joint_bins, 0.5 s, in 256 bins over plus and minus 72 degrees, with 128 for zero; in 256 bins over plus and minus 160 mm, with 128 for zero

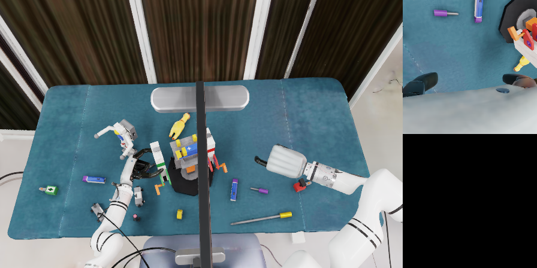R joints 48 -52 -16 -78 -114 87 -15, 393 -250 257, 37 20 -91, 17 95 27, 87, tips -14 78 139, -24 150 149, -24 69 86, -40 74 74, -55 78 62. L joints 7 -125 -70 -95 -35 1 116, 441 128 201, 27 -96 -1, 96 27 -5, 65, tips -11 83 133, 2 140 152, 10 72 83, 28 75 80, 45 79 71. Camera -43 0 1238, 49 -2 -87, -6 -100 -1

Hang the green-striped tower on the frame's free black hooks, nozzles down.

128 128 128 128 128 128 128 223 128 128 128 128 128 128 128 128 128 128 128 128 128 128 128 126 121 128 134 131 122 133 45 128 128 128 128 128 128 128 128 128 128 128 128 128 128 128
